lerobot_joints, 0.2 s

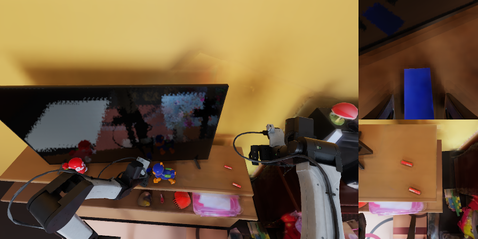R joints -12 78 99 -83 -6 -12, 281 -351 318, 49 1 -87, 3 -100 0, 98. L joints -28 96 29 21 -7 -7, 330 154 14, 66 -23 -71, -33 -94 -1, 48. Camera -57 -34 836, 70 3 -71, 6 -100 2
{"right_j1.pos": -11.7, "right_j2.pos": 77.6, "right_j3.pos": 99.2, "right_j4.pos": -83.2, "right_j5.pos": -6.2, "right_j6.pos": -11.8, "right_grip.pos": 100, "left_j1.pos": -28.3, "left_j2.pos": 95.9, "left_j3.pos": 28.5, "left_j4.pos": 21.3, "left_j5.pos": -6.7, "left_j6.pos": -6.5, "left_grip.pos": 49}

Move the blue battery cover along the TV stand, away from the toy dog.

{"right_j1.pos": -11.7, "right_j2.pos": 77.6, "right_j3.pos": 99.2, "right_j4.pos": -83.2, "right_j5.pos": -6.2, "right_j6.pos": -11.8, "right_grip.pos": 100, "left_j1.pos": -28.3, "left_j2.pos": 96.3, "left_j3.pos": 28.9, "left_j4.pos": 20.8, "left_j5.pos": -6.7, "left_j6.pos": -6.6, "left_grip.pos": 48}
